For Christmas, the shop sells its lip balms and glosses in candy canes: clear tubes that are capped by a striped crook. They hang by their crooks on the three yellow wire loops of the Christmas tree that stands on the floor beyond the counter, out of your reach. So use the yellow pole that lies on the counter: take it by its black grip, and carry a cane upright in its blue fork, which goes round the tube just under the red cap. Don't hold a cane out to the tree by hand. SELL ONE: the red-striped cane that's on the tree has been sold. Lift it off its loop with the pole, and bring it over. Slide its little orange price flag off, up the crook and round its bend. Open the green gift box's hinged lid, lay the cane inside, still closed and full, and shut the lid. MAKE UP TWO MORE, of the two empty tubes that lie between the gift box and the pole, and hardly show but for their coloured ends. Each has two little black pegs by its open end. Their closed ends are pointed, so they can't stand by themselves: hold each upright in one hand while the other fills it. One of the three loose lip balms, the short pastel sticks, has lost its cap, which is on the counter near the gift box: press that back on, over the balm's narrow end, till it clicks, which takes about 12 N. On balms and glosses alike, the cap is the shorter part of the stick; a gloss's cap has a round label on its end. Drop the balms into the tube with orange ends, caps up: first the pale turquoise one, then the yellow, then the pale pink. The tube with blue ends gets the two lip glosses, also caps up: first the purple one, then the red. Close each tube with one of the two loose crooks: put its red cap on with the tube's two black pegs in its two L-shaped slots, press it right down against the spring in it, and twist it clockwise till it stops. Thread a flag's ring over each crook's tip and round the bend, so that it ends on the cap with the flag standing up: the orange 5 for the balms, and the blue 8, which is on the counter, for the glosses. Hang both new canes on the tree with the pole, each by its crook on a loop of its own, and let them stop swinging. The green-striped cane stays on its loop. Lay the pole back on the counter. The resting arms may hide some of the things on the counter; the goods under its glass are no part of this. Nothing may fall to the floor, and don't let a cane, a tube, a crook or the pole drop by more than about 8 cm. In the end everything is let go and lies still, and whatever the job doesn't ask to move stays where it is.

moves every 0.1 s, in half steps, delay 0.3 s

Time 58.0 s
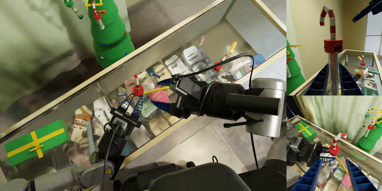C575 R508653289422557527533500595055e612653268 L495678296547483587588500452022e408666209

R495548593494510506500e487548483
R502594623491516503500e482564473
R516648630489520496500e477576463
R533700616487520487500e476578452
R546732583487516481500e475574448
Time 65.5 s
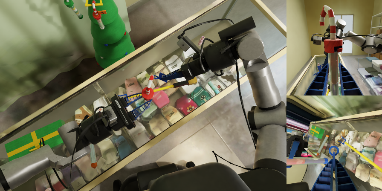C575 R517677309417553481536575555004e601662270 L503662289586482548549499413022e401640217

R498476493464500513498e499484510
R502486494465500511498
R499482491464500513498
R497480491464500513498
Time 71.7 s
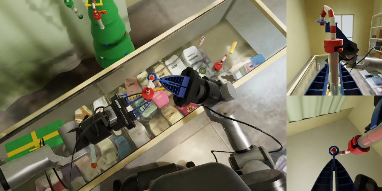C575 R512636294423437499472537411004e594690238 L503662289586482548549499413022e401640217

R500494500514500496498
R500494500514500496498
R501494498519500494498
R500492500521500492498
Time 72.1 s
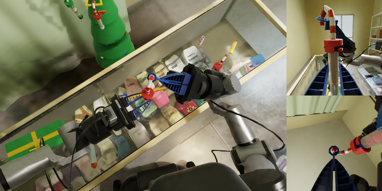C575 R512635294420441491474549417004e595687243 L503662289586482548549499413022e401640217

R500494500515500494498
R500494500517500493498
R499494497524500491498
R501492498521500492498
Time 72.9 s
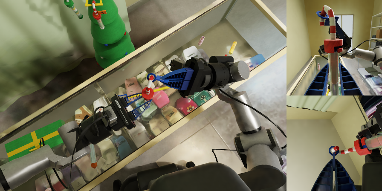C575 R511634293415454476480572434004e597681253 L503662289586482548549499413022e401640217

R499494496525500489498
R501492498521500492498
R499494497523500493498
R499496497528500490498
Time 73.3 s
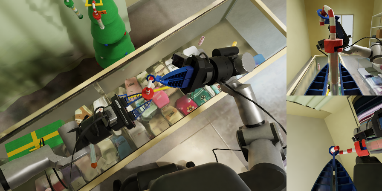C575 R511633292412464469485583447004e598677258 L503662289586482548549499413022e401640217

R501494498521500494498
R500496500507500498498
hold
hold
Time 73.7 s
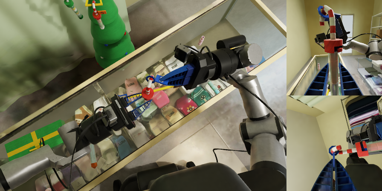C575 R511632291411474464489591461004e599672263 L503662289586482548549499413022e401640217

hold
R500498500516498495498
R501498498530496491498
R499494497535496490498
R499494497533498490498
R499494497521500492498
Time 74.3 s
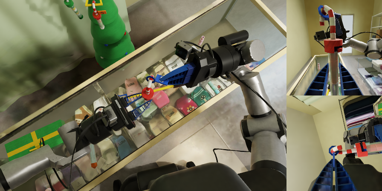C575 R511632291410481460493595471004e599669266 L503662289586482548549499413022e401640217

R499496496521500492498
R498498493531498489498
R498496493535498489498
R498496493535498489498
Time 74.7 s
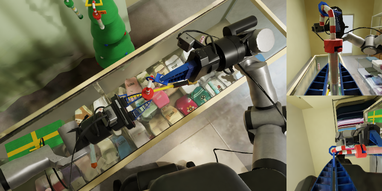C575 R511631291410495457500599489004e599662271 L503662289586482548549499413022e401640217

R499500491535498489498
R499500491535498489498
R498502493535500489498
R498502493535500489498
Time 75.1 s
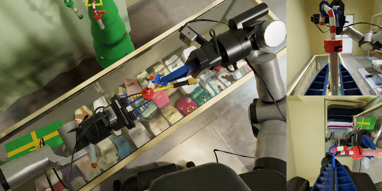C575 R510631290410514458508599515004e601655274 L503662289586482548549499413022e401640217

R499502491535498489498
R499502491536498487498e516456508
R499502491532498487498e518458504
R498504493529500489498
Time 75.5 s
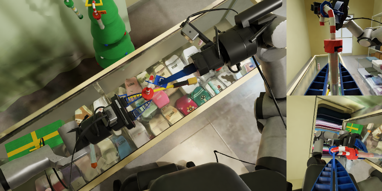C575 R510632289412531464516591539004e603649276 L503662289586482548549499413022e401640217

R497504495521500492498
R498502493521498492498
R498504493526498492498
R498502493523498493498
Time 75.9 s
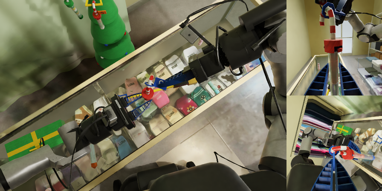C575 R510632288415545471523580556004e605642277 L503662289586482548549499413022e401640217

R498502493523498493498
R497504495526500492498
R497502495523500493498
R498504493524498491498
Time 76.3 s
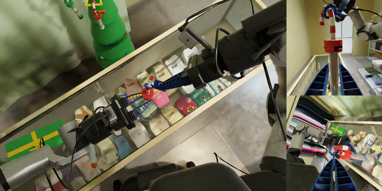C575 R510633287418554479527567569004e605638278 L503662289586482548549499413022e401640217

R498506493527498490498
R498504493521498492498e509476497
R499504496521500492498e509476497
R501506498526500492498
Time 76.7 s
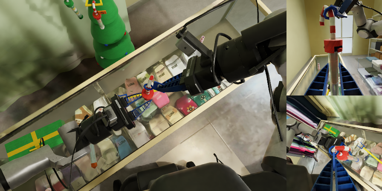C575 R509634286422562490530552580004e606634278 L503662289586482548549499413022e401640217

R499504496521498492498
R497506495521498492498
R499508496526500492498
R500506494521498492498
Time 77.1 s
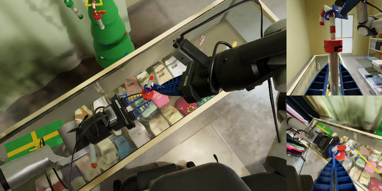C575 R509634286425566500532537587004e607630277 L503662289586482548549499413022e401640217

R499504496521498492498
R499506497524500491498
R499508496522500490498
R501508496519498494498
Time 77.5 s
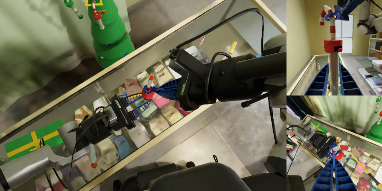C575 R509635285429569511534520592004e607627278 L503662289586482548549499413022e401640217

R501508498517498493498
R500508500517500493498
R501508498515500494498
R501508496508498496498
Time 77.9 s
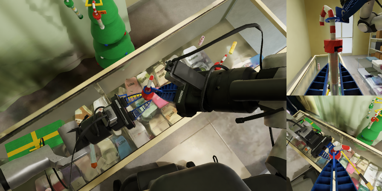C575 R509637285432571521534505594004e607624278 L503662289586482548549499413022e401640217

R503508499
R502510501
R500510500
R500508500
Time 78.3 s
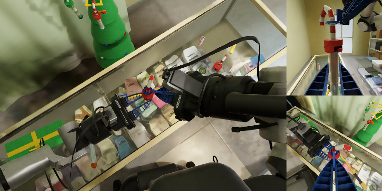C575 R509638285434571525534498594004e607623278 L503662289586482548549499413022e401640217

R500508500
R500508500
R500508500
R500508500
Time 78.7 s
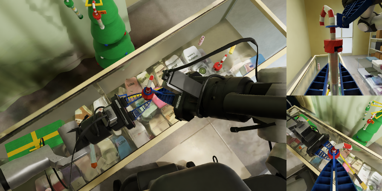C575 R509639285434571525534498594004e607624278 L503662289586482548549499413022e401640217

R500508500
R500508500
R501508498
R501508498
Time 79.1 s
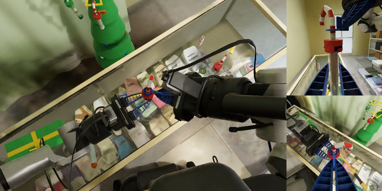C575 R509641285434571525534498594004e608625277 L503662289586482548549499413022e401640217

R500508500
R500506500
R500506500
R500508500
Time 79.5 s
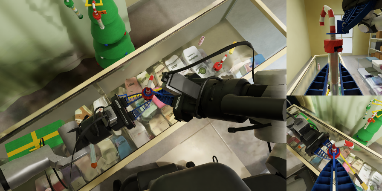C575 R509642285434571525534498594004e608625277 L503662289586482548549499413022e401640217

R500508500
R500508500
R500508500
R501504498
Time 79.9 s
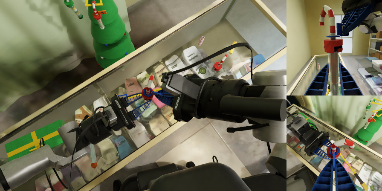C575 R509644285434571525534498594004e609626277 L503662289586482548549499413022e401640217

hold
hold
hold
R500500500500500500528
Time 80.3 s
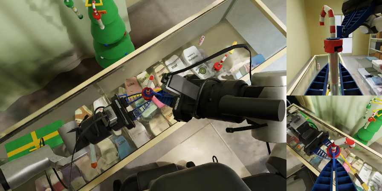C575 R509644285434571525534498594004e609627277 L503662289586482548549499413022e401640217

R500500500500500500528
R500500500500500500519
hold
hold
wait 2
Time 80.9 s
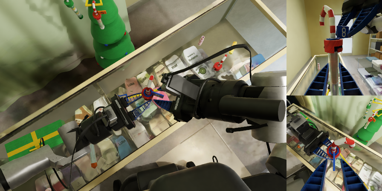C575 R509644285434571525534498594030e609626277 L503662289586482548549499413022e401640217

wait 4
R517460493500500500515
R532420487500500500515
R537396491503502503509
R537398489
R522438497
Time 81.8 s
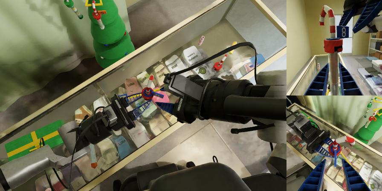C575 R513637283435572524534499594044e609623276 L503662289586482548549499413022e401640217

R506478502e509482490
Re509492492
hold
hold
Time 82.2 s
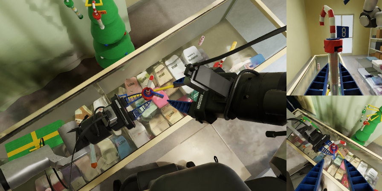C575 R517624282434571525534498594045e610615274 L503662289586482548549499413022e401640217

hold
R497500503e500500500
R490498511501502504500e500506500
R483494526501506511500e502514501
R475494538501508517500e504522501
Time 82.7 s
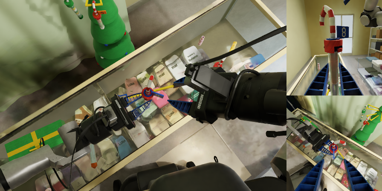C575 R517625282434571525534498594045e611615274 L503662289586482548549499413022e401640217

R470490551501512522500e506528500
R469490561502514526500e509534499
R470490570503514528500e511540497
R476490578505516529500e513544494
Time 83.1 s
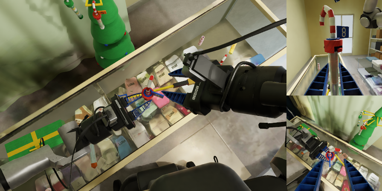C575 R512622290428562531540501592045e612619274 L503662289586482548549499413022e401640217

R482488585506518532500e513546492
R489488589510518533500e515550486
R498490588515518532500e518552483
R508492585517518531500e520554479
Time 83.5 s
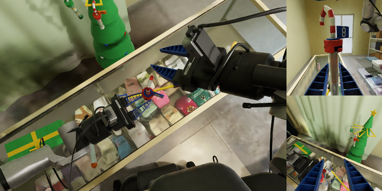C575 R506618307420542543550506587045e615627272 L503662289586482548549499413022e401640217

R519496576518516527500e520554473
R527500566521514526500e521554467
R533504553526512523500e523554461
R536510537528508518500e523552455
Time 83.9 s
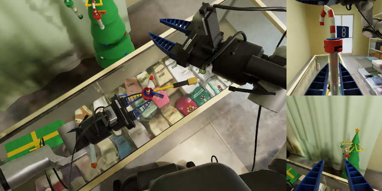C575 R508614325420516558559506581045e618637268 L503662289586482548549499413022e401640217

R537516521527506513500e524548453
R536520506528504509500e523544449
R532528487527500507500e523538444
R526536473528498503500e521534442
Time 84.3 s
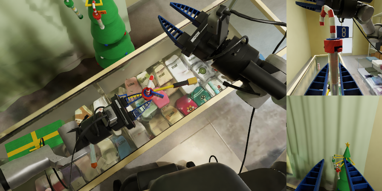C575 R515613334423490563564496577045e623647260 L503662289586482548549499413022e401640217

R520544460526494498500e519530441
R513550449523490493500e519524441
R513550443523490493500e517518442
R508554437520490492500e514516444
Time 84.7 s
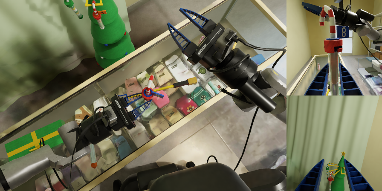C575 R519619328422475557562480576045e627654249 L503662289586482548549499413022e401640217

R502558435516488489500e511514447
R500556437513488487500e509510453
R502552444510488489500e508506456
R501546448509488492500e508504465
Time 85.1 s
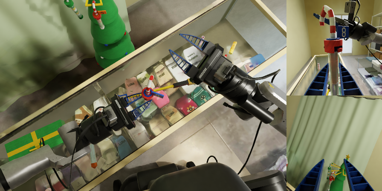C575 R520629314415472545553462576045e630657238 L503662289586482548549499413022e401640217

R501540458506492494500e506502470
R501532471502494494500e503500478
R500518481e502500486
R500506494e500500494
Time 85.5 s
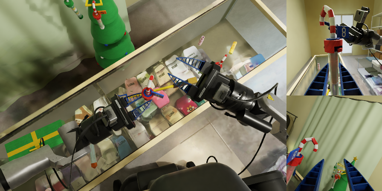C575 R520638303410475535543453577045e632658231 L503662289586482548549499413022e401640217

hold
hold
hold
hold
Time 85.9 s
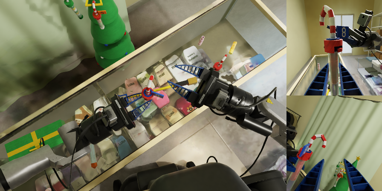C575 R520641301409476534541452577045e632658229 L503662289586482548549499413022e401640217

R501504503501498498500e501498504
R497512508501496498500e498500512
R495524515499492496500e492506525
R489538522498488493500e486510535
R487552527499484491500e482510547
R482570528496480486500e477510556
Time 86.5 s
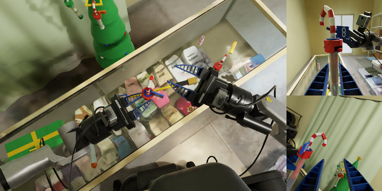C575 R519643302407478530538452579045e631659232 L503662289586482548549499413022e401640217

R482588530494478479500e474508561
R484602528490476473500e469504568
R491616528485476468500e466498571
R501626530483476461500e462492572
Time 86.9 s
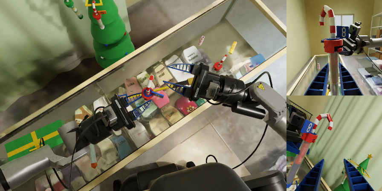C575 R516658306402489517520451585045e627660242 L503662289586482548549499413022e401640217

R515630530480478453500e460486571
R532626532478484451500e459480566
R547616530476488450500e461476561
R560602528477492448500e462472557
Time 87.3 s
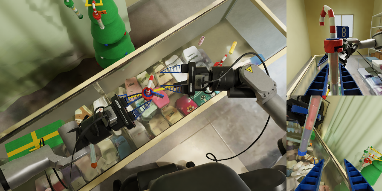C575 R516686311402519498491462592045e620659256 L503662289586482548549499413022e401640217

R570582530478496451500e465470549
R571562528481500456500e467472542
R564544523485502463500e472476533
R549526518490502473500e480482523
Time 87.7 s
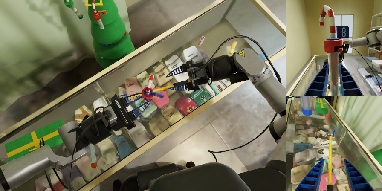C575 R529708316416552485475486596045e613654267 L503662289586482548549499413022e401640217

R532514513492502485500e487488515
R511504506497502495500e494494506
hold
hold
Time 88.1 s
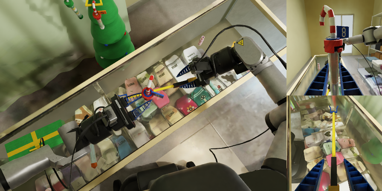C575 R539715319428567481474500597045e608650272 L503662289586482548549499413022e401640217

hold
hold
hold
hold
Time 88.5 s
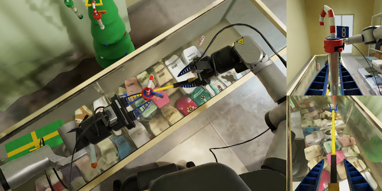C575 R539715320428567481475500597045e608650273 L503662289586482548549499413022e401640217

R498512499e493506502
R490532499e484516503
R487540496e480520504
R491522495e487512502
R499506497
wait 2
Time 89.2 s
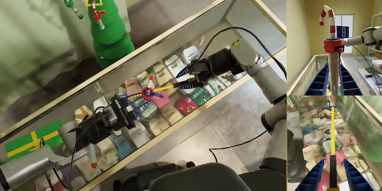C575 R538721319428567481475500597045e606652273 L503662289586482548549499413022e401640217

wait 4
R498502499
R498506499
R498508499500498500500
R497508501
R498506499
R498506499
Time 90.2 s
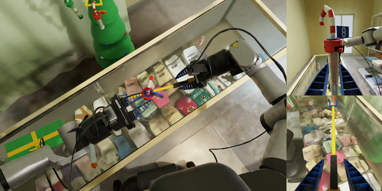C575 R538722319428567481474500597045e606653273 L503662289586482548549499413022e401640217

R498508499e498490506
R499508497e498490506
R504510499
R502506501
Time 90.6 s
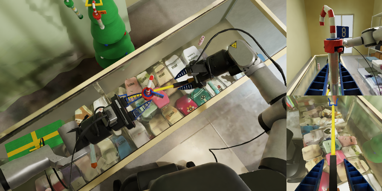C575 R536723319428566481474500597045e605653273 L503662289586482548549499413022e401640217

R499506502
R497506501
R498508499
R498508499
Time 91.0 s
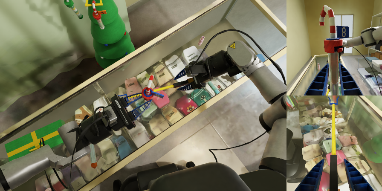C575 R537724319428567481474500597045e604653274 L503662289586482548549499413022e401640217

R500506500
R500508500
R498508499e496492505
R499508497e496492505
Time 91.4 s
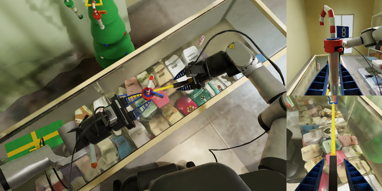C575 R536725319428567481474500597045e604653274 L503662289586482548549499413022e401640217

R504510499
R500506500
hold
hold
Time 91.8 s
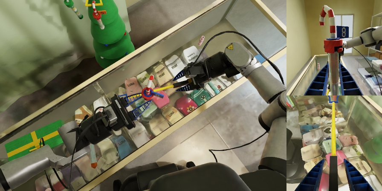C575 R536727318428567481474500597045e603653274 L503662289586482548549499413022e401640217

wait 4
R500500500500500500460
R500500500500500500460
R500500500500500500470
R500500500500500500485
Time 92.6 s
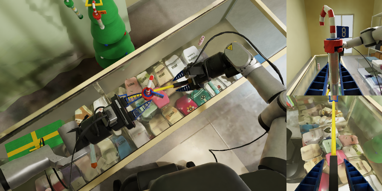C575 R536727318428567481474500597031e603653274 L503662289586482548549499413022e401640217

R500500500500500500485
R500500500500500500485
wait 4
R500474500
R500450500
R503420497502508501490
R503404491502514501490
